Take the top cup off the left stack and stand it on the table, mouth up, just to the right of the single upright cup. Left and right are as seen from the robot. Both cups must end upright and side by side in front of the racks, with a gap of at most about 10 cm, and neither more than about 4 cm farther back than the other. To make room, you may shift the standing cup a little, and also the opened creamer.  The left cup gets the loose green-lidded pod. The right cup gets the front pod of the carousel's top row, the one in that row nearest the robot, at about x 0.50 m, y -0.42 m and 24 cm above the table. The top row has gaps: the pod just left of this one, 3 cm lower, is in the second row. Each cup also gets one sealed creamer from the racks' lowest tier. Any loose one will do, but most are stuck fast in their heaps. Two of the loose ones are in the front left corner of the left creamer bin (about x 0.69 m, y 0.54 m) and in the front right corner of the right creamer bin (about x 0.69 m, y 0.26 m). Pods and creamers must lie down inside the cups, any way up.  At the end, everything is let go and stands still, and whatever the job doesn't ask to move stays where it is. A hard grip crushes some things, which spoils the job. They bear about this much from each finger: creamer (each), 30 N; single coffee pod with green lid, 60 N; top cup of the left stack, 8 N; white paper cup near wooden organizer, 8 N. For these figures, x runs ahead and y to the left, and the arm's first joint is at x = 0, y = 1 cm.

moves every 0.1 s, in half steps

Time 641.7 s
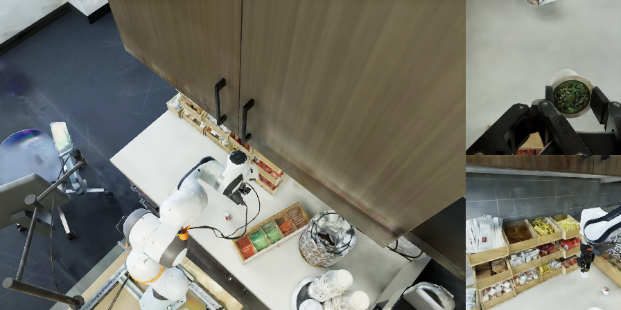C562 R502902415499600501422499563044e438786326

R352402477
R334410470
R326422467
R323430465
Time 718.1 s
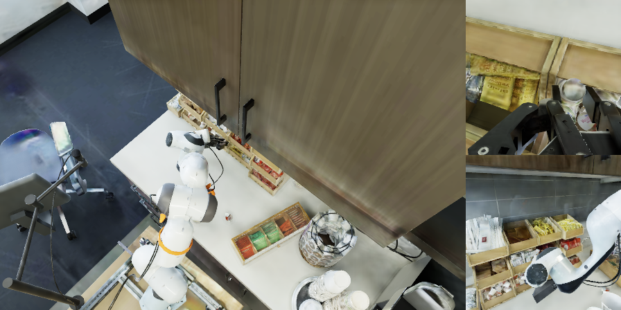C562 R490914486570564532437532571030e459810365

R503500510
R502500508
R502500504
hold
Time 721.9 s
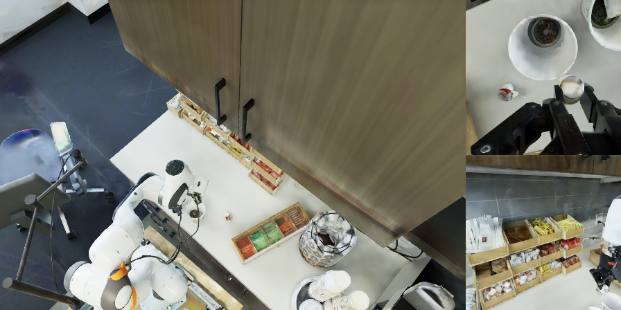C562 R460888401515599506454502589025e398794293

R486510433501508508500
R486510443499506508500
R487510451498506506500
R485510455498504506500
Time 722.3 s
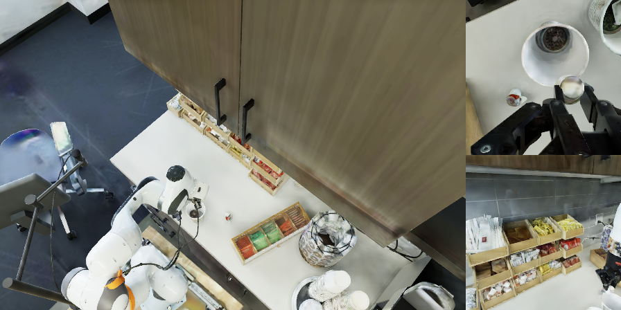C562 R460888395513599507457500590025e396797288

R486510461496504506500
R486510465496504504500
R486510469496502504500
R486512471496502504500
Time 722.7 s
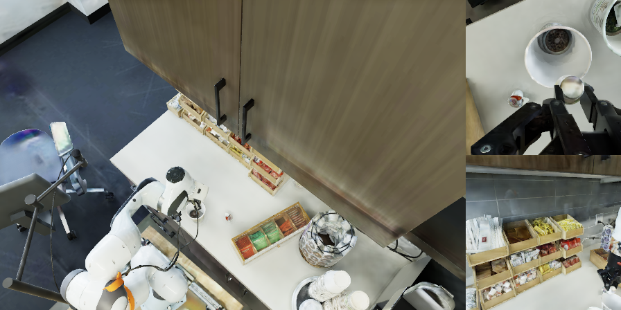C562 R460888394513599507457500590025e395798287

R486512471496502504500
R486512473496504504500
R491508477
R495504484
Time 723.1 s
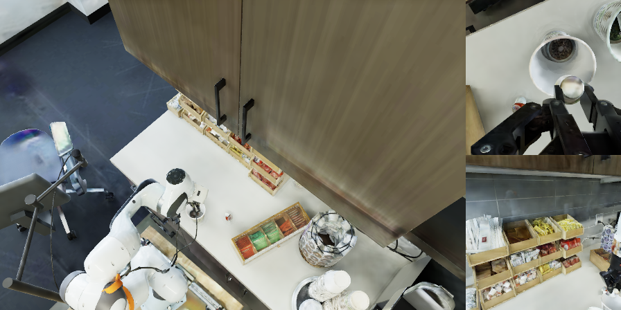C562 R459889391511599505458500591025e394799285

R497502490
hold
hold
hold
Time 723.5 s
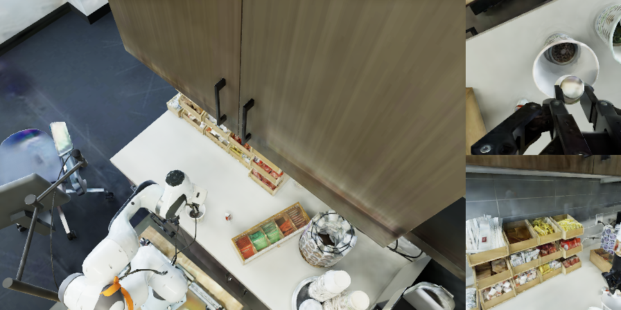C562 R458889390511599505458500591025e393800284

R502500504
R504500504
R504500504
R504500504
R504500504
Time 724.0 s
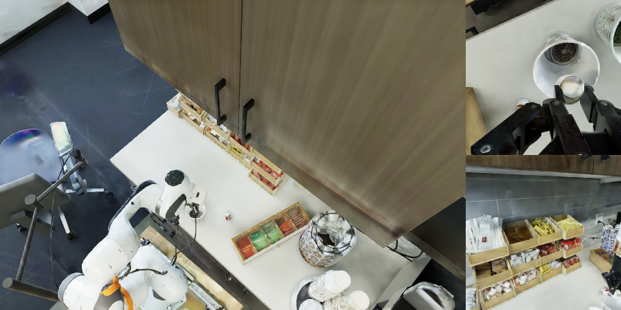C562 R458890390512599505458500591025e392800284

R502500504
R502498504
R500498504
R500498506
R500498504
R500500504
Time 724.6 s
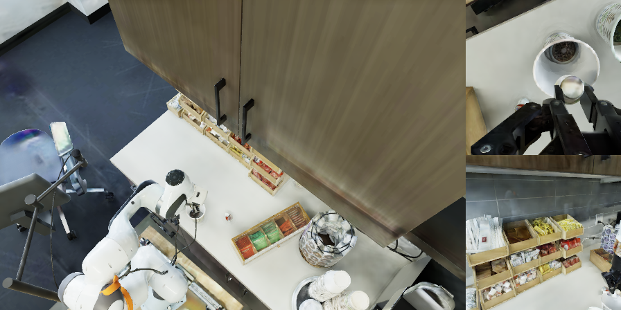C562 R458889390512599505458500591025e392800285

hold
hold
hold
hold
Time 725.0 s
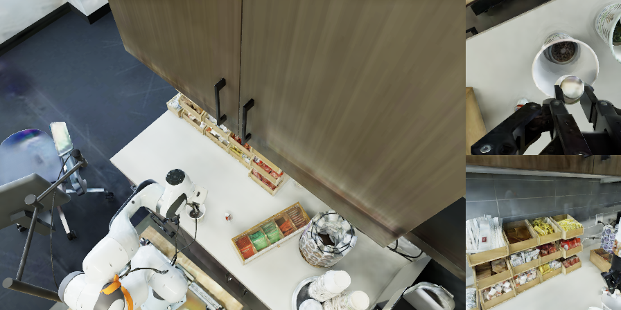C562 R458890391511599505458500591025e393799285

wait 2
R502512500
R502526500
R504546500
R504564500
R504572500
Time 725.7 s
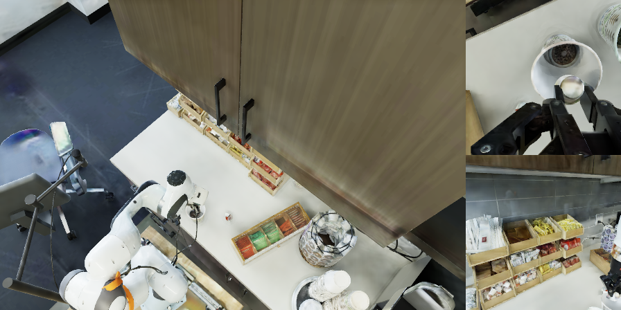C562 R459894391511599504458501591025e394798287

R504574498
R502564500
R502554500
R500542500
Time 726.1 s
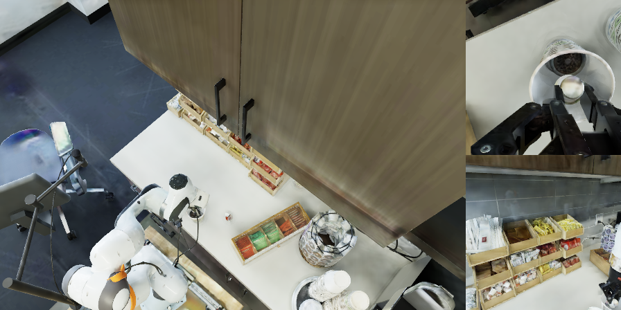C562 R459903391510599504458501591025e397795291

R500534500
R502528498
R502522498
R502518498
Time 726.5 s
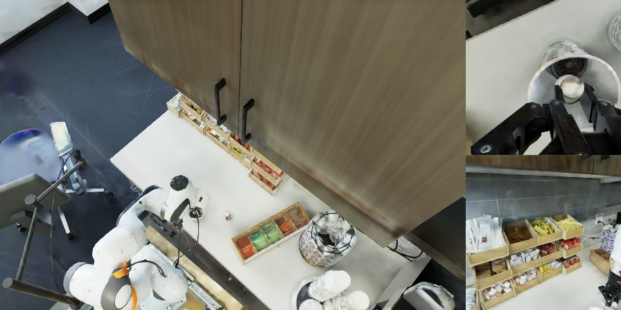C562 R459906391510599504458501591025e398794293

R500514498
R500510498
R502508498
R502508498
